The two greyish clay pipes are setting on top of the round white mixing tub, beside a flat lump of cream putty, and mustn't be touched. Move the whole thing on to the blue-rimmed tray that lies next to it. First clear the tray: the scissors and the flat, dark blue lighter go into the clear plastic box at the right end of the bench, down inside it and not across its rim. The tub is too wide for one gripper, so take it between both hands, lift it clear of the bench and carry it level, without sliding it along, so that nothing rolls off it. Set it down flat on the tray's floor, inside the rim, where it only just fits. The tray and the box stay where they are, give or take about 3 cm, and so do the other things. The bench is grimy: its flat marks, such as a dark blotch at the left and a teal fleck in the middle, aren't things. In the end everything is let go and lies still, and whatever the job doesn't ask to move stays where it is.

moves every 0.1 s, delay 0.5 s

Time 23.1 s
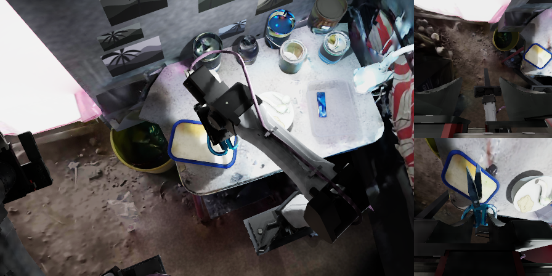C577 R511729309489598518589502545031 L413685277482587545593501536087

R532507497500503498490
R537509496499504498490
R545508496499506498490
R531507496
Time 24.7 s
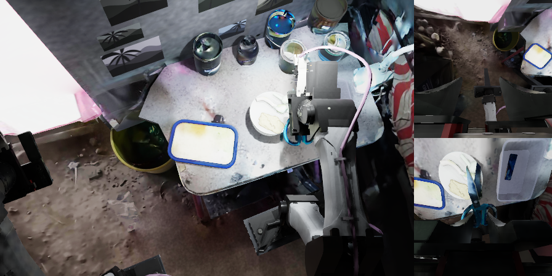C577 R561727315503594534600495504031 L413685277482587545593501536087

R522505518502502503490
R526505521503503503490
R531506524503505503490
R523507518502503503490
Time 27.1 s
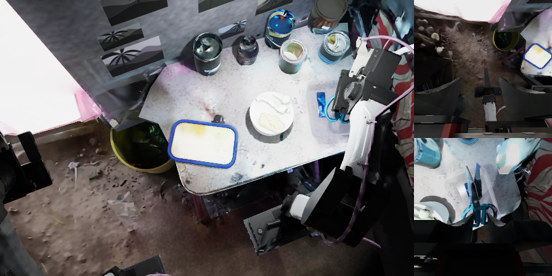C577 R588738330512590541598497478031 L413685277482587545593501536087

hold
hold
R501508500500502500490
R502516499500504500490
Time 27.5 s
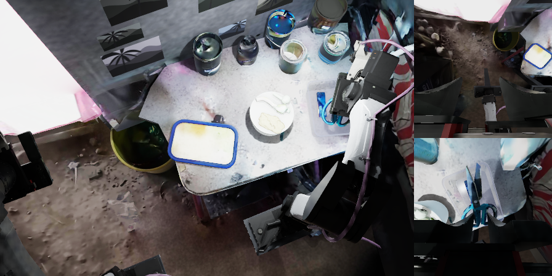C577 R587741330509592539598500479031 L413685277482587545593501536087

R501523496499504500490
R501525495498504500490
R501522495498503500490
R502517495498502499490
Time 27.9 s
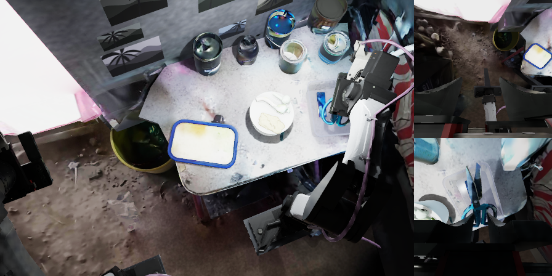C577 R587741330509591540598500478031 L413685277482587545593501536087

R502513496496501500490
R503511497495501500490
R503510499494501500490
R504506500494501499490
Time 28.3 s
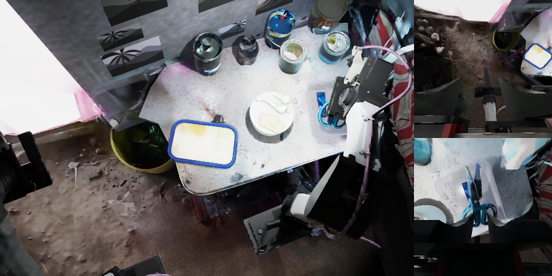C577 R587748330509591540597501476031 L413685277482587545593501536087

R505504502495501498490
R506502504496501498490
R506499506497500497490
R506499505498500497490
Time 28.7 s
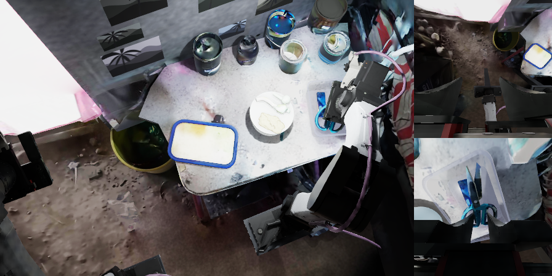C577 R586755328507593535597502475031 L413685277482587545593501536087

R505498504498500497490
R505498504499499497490
R505497504499499497490
R505497504499499497490
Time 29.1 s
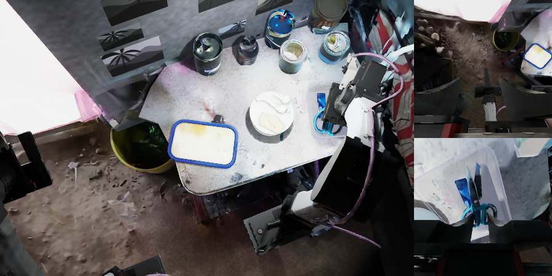C577 R586757328505595530596503474031 L413685277482587545593501536087

R505498503499499497490
R505498503499499497490
R504497502
R502497502
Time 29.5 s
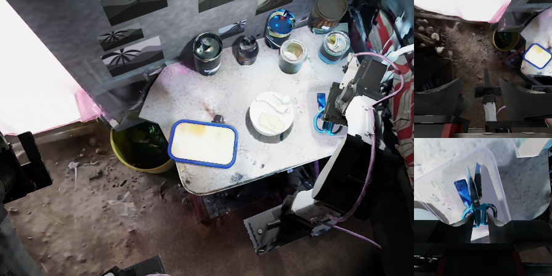C577 R587757328505595530596503473031 L413685277482587545593501536087

R501497502
R500497502
R499498502
R499498502
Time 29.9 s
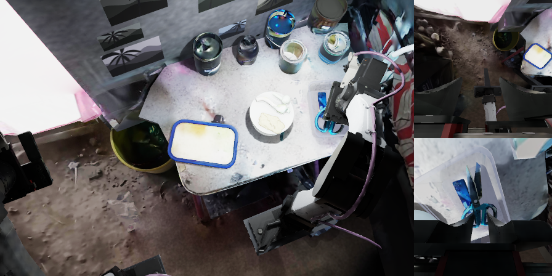C577 R588757328507596529596501473031 L413685277482587545593501536087

R499498501
hold
hold
R499499501501500500514 L508504503501504499500
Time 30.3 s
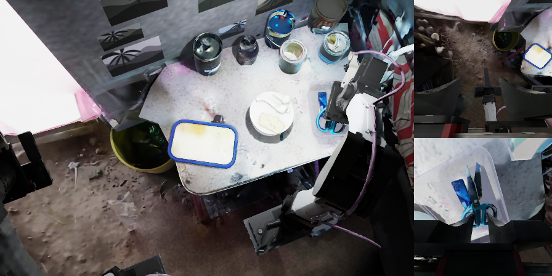C577 R588757328508596528596500473031 L413685277482587545593501536087

R499499500501500500509 L516509507502509498500
R502490504502500499507 L526515511503515496500
R504480508504501499500 L537516513506520495500
R505479509504501498500 L533511510506518496500
R504476507504501498500 L535511510506519495481
R501475502 L537513513506520495481
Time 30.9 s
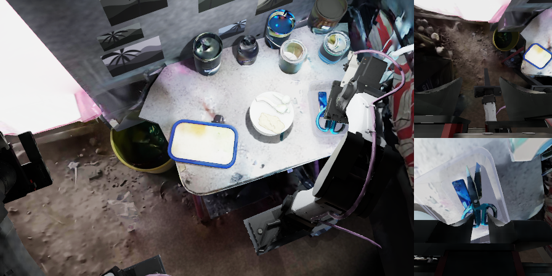C577 R588757328508596528597500474040 L414686278483588545594501534087

R501479502 L533512510505518495489
R502480503505495500500 L535513510505519495500
R500482502505488501500 L537513512507521494500
R499485501505488502500 L534510509506518495500
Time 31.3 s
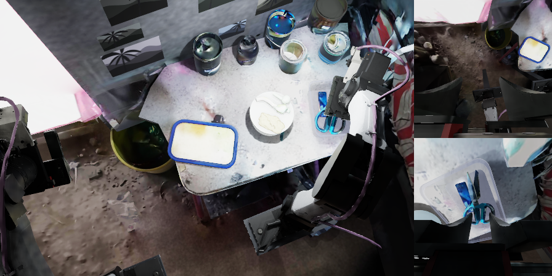C577 R589752330509595530597499474040 L421692282493587550598497520083

R500484503507485502500 L535512508505519494500
R501483502507483503500 L538513510506521494500
R500484501507485503500 L534511508506519495500
R499483502508484503500 L535512508506520494500
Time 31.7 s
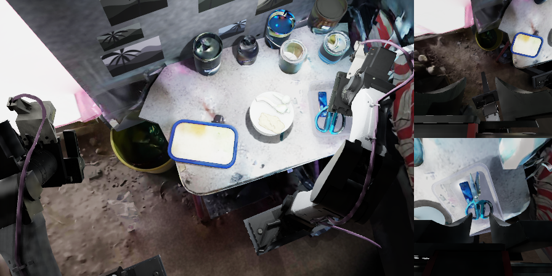C577 R589746330508595531598499478040 L432698288507584554600492499068

R498483501508482504500 L537513510506521494500
R499485502507485503500 L534511507505519494500
R497486502508484503500 L535513508505520494500
R495487500509482504500 L537517511505521493500
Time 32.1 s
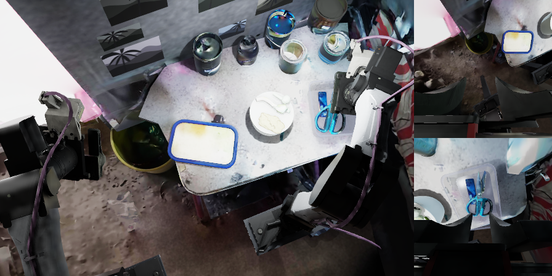C577 R589742331501594535600502493040 L441704292521581554597488481068

R496488500508485503500 L534516509503519494500
R495488501509484503519 L535519508502520494500
R492489499509482504519 L537519510503521493500
R493490499508485504511 L533517507503519494500
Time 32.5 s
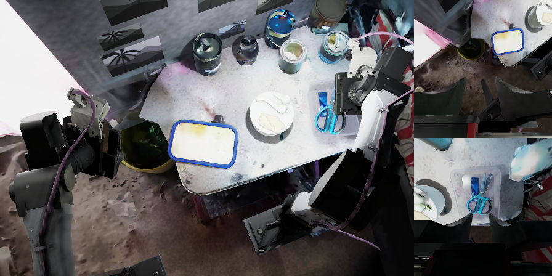C577 R588739331493593537600504507040 L449707295532577555593486466068

R492491499509484503500 L535519507502520494500
R491492498509482503500 L538519509504522493500
R492493497508485503500 L533517507503519494500
R490495496509484504500 L534520505502520493500
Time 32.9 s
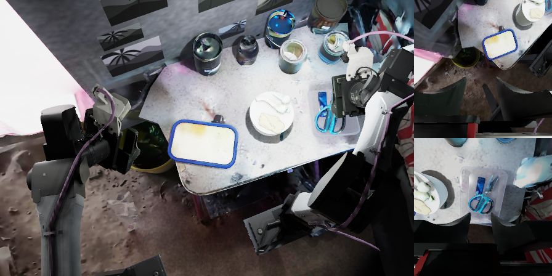C577 R586737329483590539596508525058 L459713301546573551583485447068

R488496495509483504500 L537519508504522493500
R488497495508485504500 L533517506503519494500
R486499494508484505500 L535517506503520493500
R485501491508483505500 L537514509505522492500
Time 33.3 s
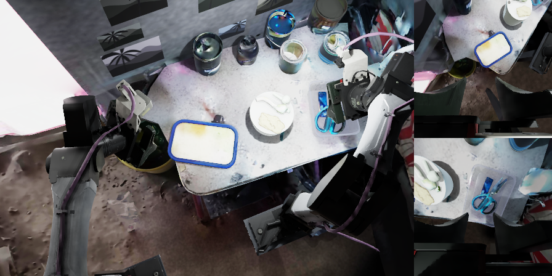C577 R584736328475589539592508539058 L467718305556569545573484434068

R486502492507485505500 L533511508505519493500
R485503491507484505500 L535508512507520493500
R483503489507483506500 L538504517509522492500
R485504490506486506500 L534502515508520492500
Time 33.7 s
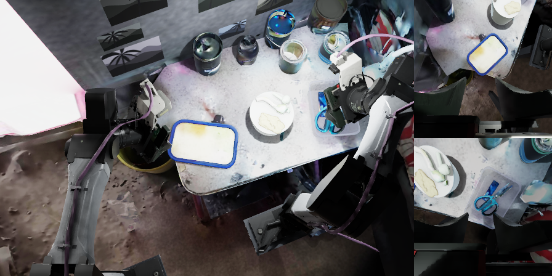C577 R582735327467586539584508554058 L476725308566566536560483422068

R485504491507485506500 L535507514508520491500
R483505490507484506500 L537507515509522491500
R485506490505486506500 L533504513508519492500
R485506490506485506500 L535506511507520491500
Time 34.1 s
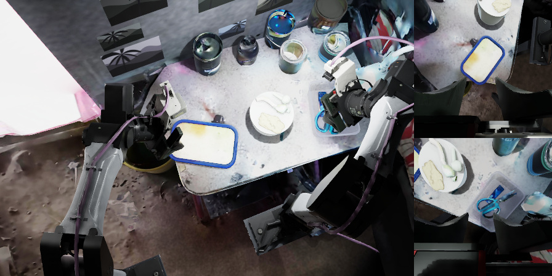C577 R578735325458583536572506570058 L486732311575563523542482411068

R484507490506484507500 L537507513507522491500
R485507491505487507500 L533505512507519491500
R483510493505487509500 L535508512508520491500
R481513492506487510500 L537508512508520490500
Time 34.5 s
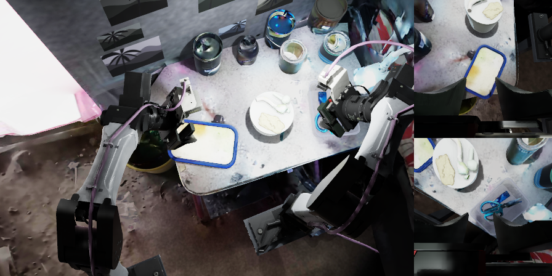C577 R575735323450580532559504581058 L495738316580558511524485404068

R481513493505489511500 L536507514508519490500
R482513496505494512500 L534508510507515490500
R484513499504498512500 L531505510507511491500
R485513499503501512500 L529502508506508492500
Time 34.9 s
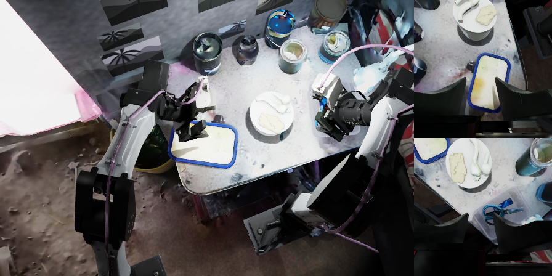C577 R572734321444578528545500589058 L503743319583555497506486401068

R487512499502502512500 L526501505504507493500
R488509499502503511500 L521501504503505493500
R489509499502503510500 L518500504502502494500
R490509499501503510500 L517499503501499494500
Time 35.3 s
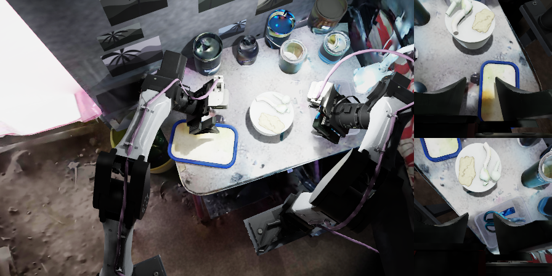C577 R569737319437574525535499594058 L512748324584552488492491401068

R490510499501504511500 L516499499498497495500
R490510499501504511500 L514502492494496497500
R489510498501504511500 L513498491494495498500
R489509499501504510500 L513493493496495498500
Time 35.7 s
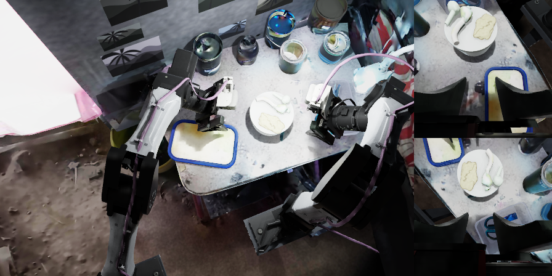C577 R566739320432569526534498594058 L518750326585550487486498401068

R491508498500503509500 L509488493497496498500
R492506497499503508500 L506484494498497498500
R494505497499503507500 L504484495
R494505497499503506500 L503484496
